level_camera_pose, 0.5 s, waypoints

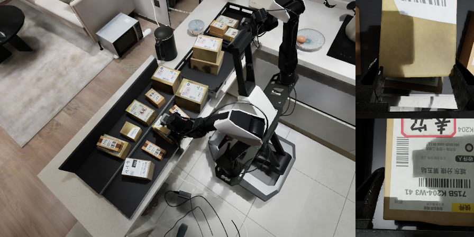R 333 892 993, -56 75 36, 55 1 84, 90. L -125 822 327, -55 76 36, 54 0 84, 62. Camera 929, -10 90 42, 99 11 0
R583723498444575536555501584090 L469705332445576536554500584062

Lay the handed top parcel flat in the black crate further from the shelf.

R580707497443574534550499586090 L471692341451573547572504569021
